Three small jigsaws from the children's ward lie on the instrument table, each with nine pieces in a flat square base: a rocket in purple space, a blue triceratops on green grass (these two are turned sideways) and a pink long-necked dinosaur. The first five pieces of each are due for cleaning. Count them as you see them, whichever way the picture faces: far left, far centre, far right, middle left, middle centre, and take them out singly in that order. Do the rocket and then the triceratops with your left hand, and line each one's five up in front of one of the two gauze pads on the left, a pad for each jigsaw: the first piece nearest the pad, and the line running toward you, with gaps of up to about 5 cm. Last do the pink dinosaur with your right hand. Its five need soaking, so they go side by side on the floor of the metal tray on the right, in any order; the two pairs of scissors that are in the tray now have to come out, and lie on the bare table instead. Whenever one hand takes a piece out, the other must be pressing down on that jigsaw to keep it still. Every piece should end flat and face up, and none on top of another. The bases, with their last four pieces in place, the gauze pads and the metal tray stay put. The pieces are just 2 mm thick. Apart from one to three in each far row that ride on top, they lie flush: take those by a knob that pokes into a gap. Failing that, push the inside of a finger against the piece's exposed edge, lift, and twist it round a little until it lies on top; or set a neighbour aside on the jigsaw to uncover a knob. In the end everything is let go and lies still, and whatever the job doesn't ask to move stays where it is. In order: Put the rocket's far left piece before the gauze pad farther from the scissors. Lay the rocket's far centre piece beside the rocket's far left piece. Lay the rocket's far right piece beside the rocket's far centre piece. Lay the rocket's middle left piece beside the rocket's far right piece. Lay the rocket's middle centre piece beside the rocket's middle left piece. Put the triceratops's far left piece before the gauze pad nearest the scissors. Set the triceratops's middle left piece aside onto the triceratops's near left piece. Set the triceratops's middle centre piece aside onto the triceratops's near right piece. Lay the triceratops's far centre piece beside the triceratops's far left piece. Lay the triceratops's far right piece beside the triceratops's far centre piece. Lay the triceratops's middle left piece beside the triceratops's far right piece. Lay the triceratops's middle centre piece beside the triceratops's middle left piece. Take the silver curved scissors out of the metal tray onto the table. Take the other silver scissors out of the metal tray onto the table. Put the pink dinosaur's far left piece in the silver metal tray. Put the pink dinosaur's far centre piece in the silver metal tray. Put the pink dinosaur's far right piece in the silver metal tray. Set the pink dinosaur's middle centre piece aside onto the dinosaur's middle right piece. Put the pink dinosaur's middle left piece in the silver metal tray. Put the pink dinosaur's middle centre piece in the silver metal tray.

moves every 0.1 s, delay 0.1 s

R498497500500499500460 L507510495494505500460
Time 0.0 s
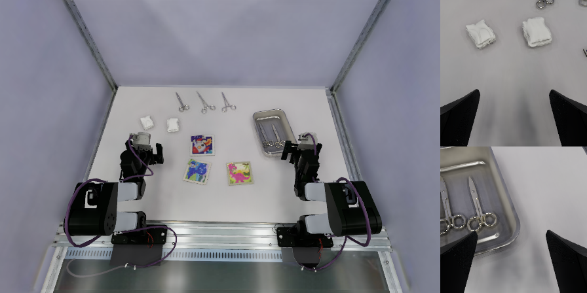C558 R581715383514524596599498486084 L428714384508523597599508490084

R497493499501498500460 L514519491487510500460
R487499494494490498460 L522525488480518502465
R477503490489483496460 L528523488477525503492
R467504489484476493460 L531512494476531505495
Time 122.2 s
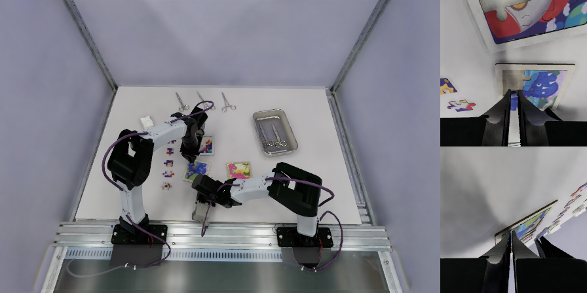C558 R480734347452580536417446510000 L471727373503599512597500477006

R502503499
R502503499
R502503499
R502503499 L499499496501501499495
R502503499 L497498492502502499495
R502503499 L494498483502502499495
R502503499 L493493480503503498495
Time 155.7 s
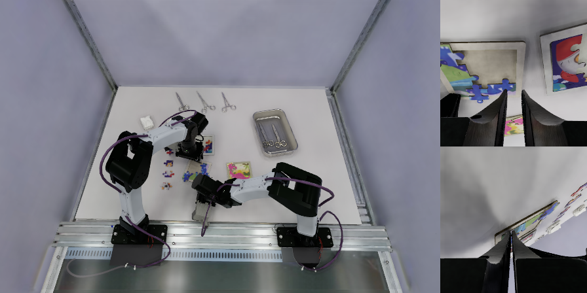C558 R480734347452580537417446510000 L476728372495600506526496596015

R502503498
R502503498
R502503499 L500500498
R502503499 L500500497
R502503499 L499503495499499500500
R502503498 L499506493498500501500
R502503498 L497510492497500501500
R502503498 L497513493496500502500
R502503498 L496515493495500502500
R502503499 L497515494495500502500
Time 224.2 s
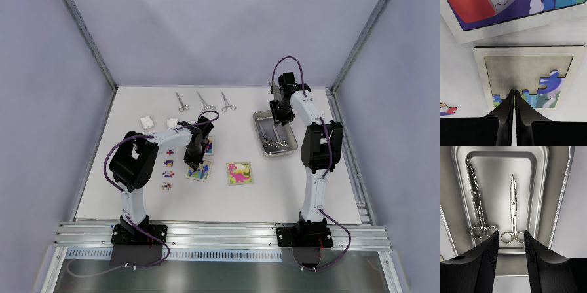C558 R565717411494595531598500518030 L474732366502599512597501475000

L492502487497500502500
L492502487497499502500
L492502488497499502500
L492502488497499502500
L493502489497500502500
L493502489497500502500
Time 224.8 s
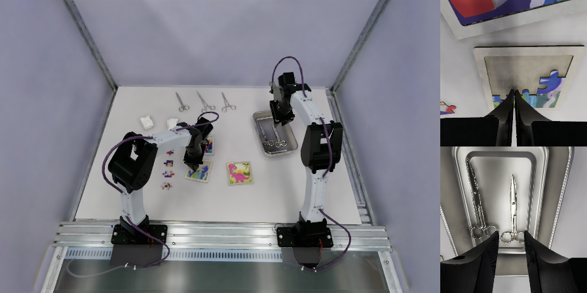C558 R565717411494595531598500518030 L474732366502599512597501476000

L492502487
L491502486498500502500
L489502484
L489502484
L491502488
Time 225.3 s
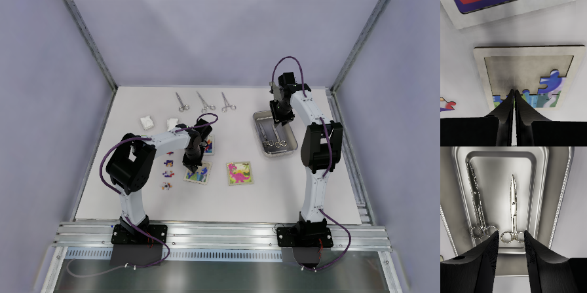C558 R565717411494595531598500518030 L472732363502599511597501475000

L494502492
L496502495
L496502495
L496502495
L496502495
L496502495
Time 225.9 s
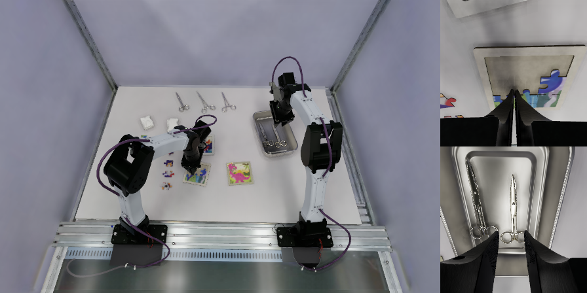C558 R565717411494595531598500518030 L471733362502599511597501475000

L496501496
L496502495
L499501499
L501500502500500500500
L501498503
L502495505501500499500
L503489507503500498500
L504484509505500497500
L505477510507500495500
L506470512509500494500
L507466513510500493500
L508465514511500492500
L507473512509500494500
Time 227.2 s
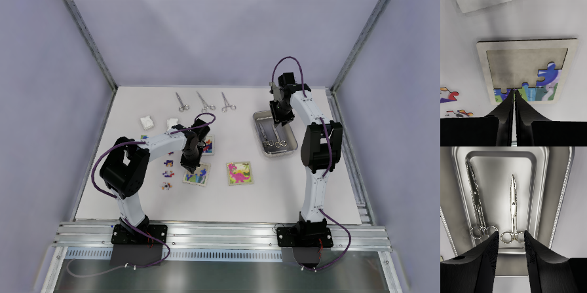C558 R565717411494595531598500518030 L472728362504599514597500476000

L506480511507500495500
L505484510505500496500
L505486509505500497500
L505486509505500497500
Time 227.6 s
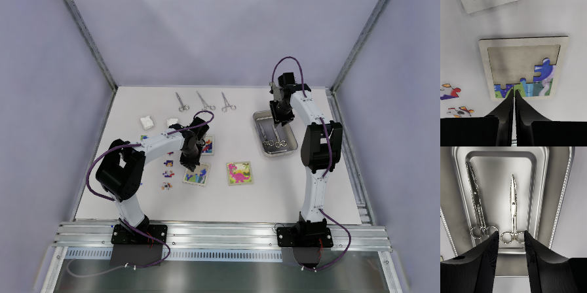C558 R565717411494595531598500518030 L472726363506598517597499475000

L505486510505500497500
L505486510505500497500
L505487509505500497500
L504491507504500497500
L502496504
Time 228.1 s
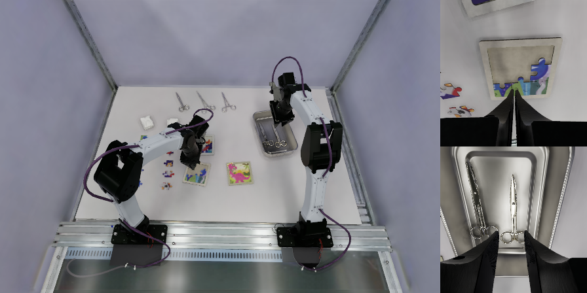C558 R565717411494595531598500518030 L473723364508598520597497475000

L501500503
L501502502
L501502502
L501502502
L501502501
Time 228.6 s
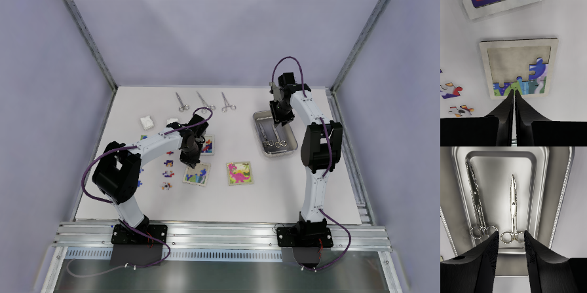C558 R565717411494595531598500518030 L473722364509597521597497475000

L501502501
hold
hold
L499502499
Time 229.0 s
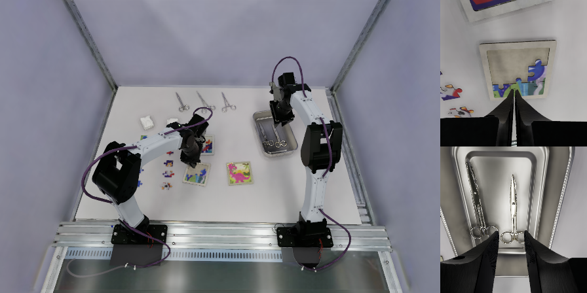C558 R565717411494595531598500518030 L474722365509597522597496475000

L499502499
L499502499
L500502499
L500502499
L499502499
hold
R502500500
R504500500500499500500 L500502499
R505504499
R507508498498499500500
R507515497496500500500
R507521496494500500500
R506526494493500499500
R504528494492500499500
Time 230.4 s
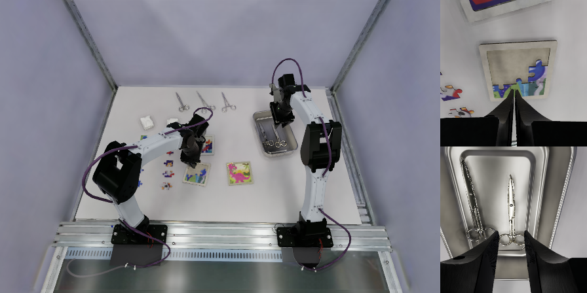C558 R566721411495596528598500518030 L474722365509597521597496475000

R504526494493500500500
R504525493493500500500
R504521494494500500500
R504519494495500500500
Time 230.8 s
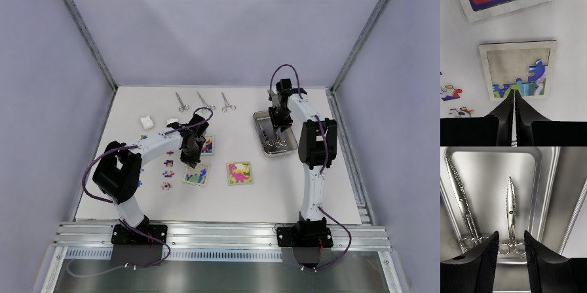C558 R566729410495598521598501518030 L474722365509597521597496475000

R504514495496500500500
R504511495497500500500
R504508495
R504506495
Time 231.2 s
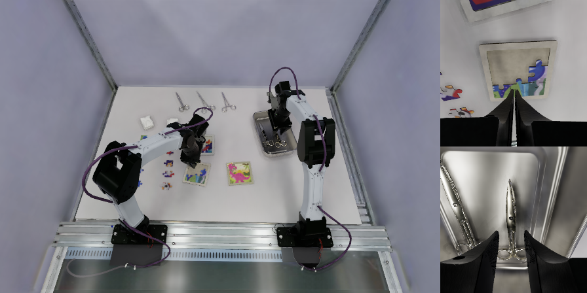C558 R566732410496598520598501518030 L474722365509597521597496475000

R504506496
R504505496
R504505495
R504505495
R503505496
R502503497
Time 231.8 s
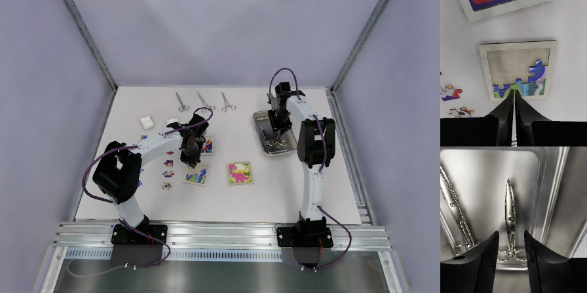C558 R566732409496598519598501518030 L474722365509597521597496475000

R501501498
hold
hold
R499499499499500500476
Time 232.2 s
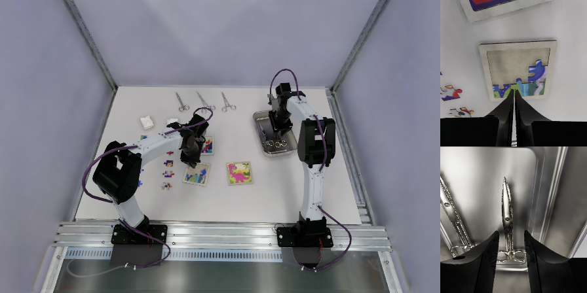C558 R567733408496598518598501518030 L474722365509597521597496475000

R499499500499500500476
R499499500499500500483
R499499500499500500495
R499499500499500500495
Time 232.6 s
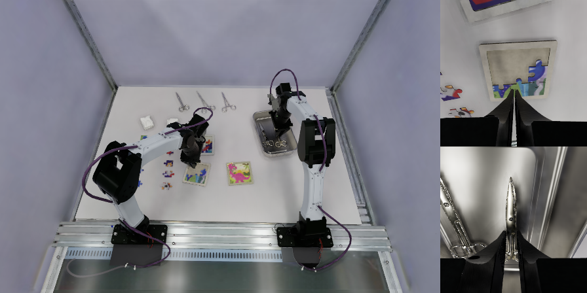C558 R567733408496598518598501518012 L474722365509597521597496475000

R499499500500500500495
R499492501502500501490
R500485503504501501490
R500479504506501501490
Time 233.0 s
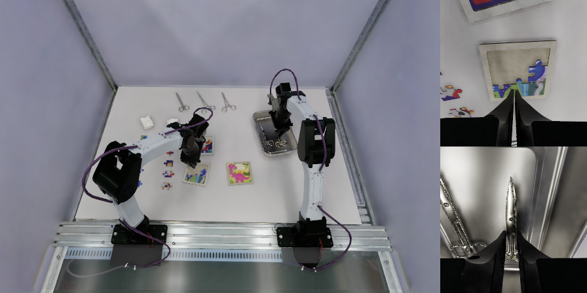C558 R567733408496598517598501518012 L474722365509597521597496475000

R500473505508501501490
R500466507509501501490
R500460507511501501490
R500456508512501501490
R500454507512501501490
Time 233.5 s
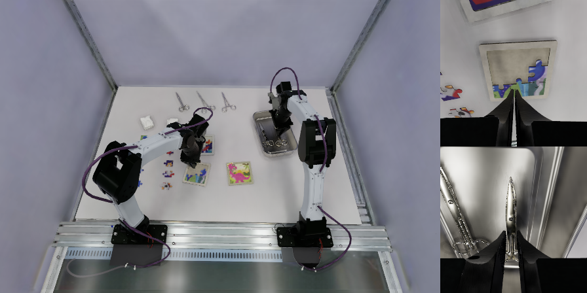C558 R567729409495598521598501518012 L474722365509597521597496475000

R500455506512501501490
R501457506511501501490
R501465504510501501490
R501471503508501501490
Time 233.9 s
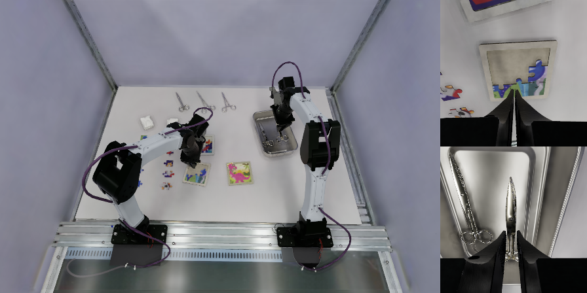C558 R567723410495596526598500518012 L474722365509597521597496475000

R501476503507501501490
R501479503506501501490
R501480503506501500490
R501480503506501500490
R501481503506501500490
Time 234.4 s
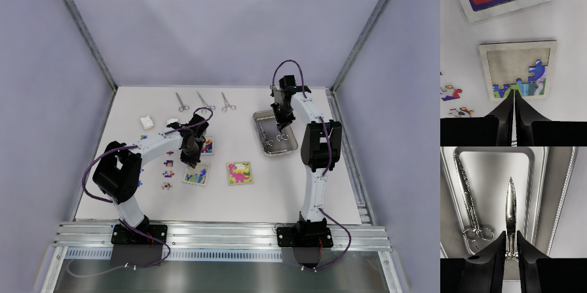C558 R566720411494596528598500518012 L474722365509597521597496475000

R501486502505501500490
R502494502
R501503502
R501507503
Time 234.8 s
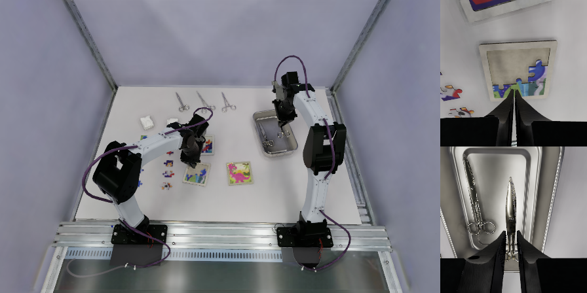C558 R567715411494594533598500518012 L474722365509597521597496475000

R501507502
R500506502
R500506501
R500505500
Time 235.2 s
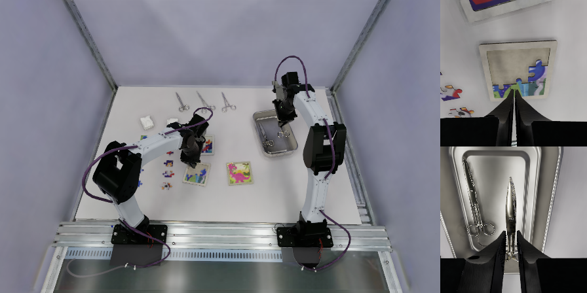C558 R567715411494594534598500518012 L474722365509597521597496475000

R500505500
R500505499
R500505499
R500505499
R500504499
R500503499
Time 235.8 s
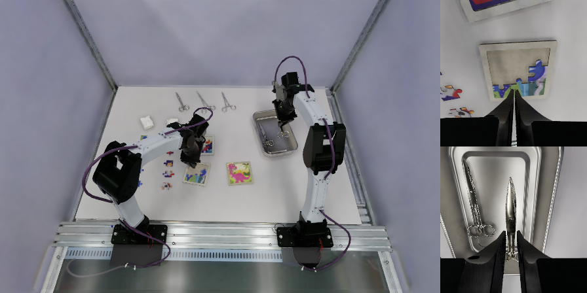C558 R567716411494594533598500518012 L474722365509597521597496475000

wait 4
R500492501501500500490
R500484501503500500490
R500470501507500501490
R500456502510500501490
R490447499513508503490
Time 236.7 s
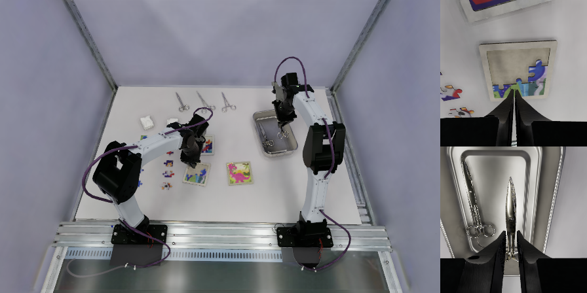C558 R567716411494594533598500518012 L474722365509597521597496475000

R480440496514517505490
R456449489511523507490
R435465484507524509490
R417485479500519510490
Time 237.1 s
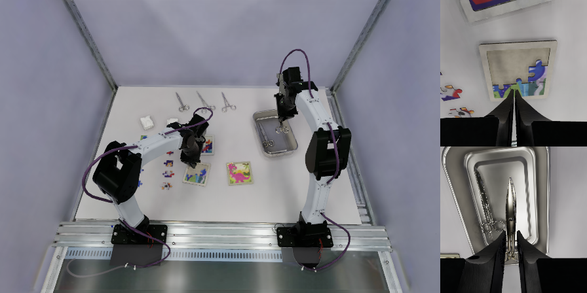C558 R562704411496590543600503503012 L474722365509597521597496475000

R413497475496515511490
R428516480491511506490
R442534487489507502490
R466550495487502497490
